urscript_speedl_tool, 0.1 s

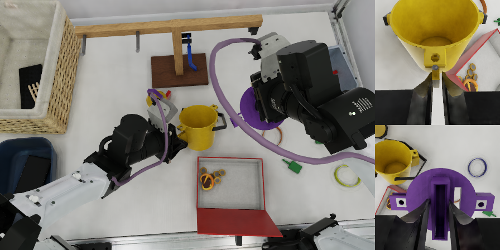R 164 561 249, -22 77 60, 90 -8 44, 23. L -22 726 207, 74 48 47, 66 -41 -62, 8. Camera 811, -1 94 33, 100 1 0

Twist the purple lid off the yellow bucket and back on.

speedl(in_tool([0.018, -0.059, 0.082, 0.30, -0.10, -0.36]), a=5) # right
rq_move(255) # right
speedl(in_tool([-0.016, -0.051, 0.014, -0.02, 0.17, 0.44]), a=5) # left
rq_move(255) # left
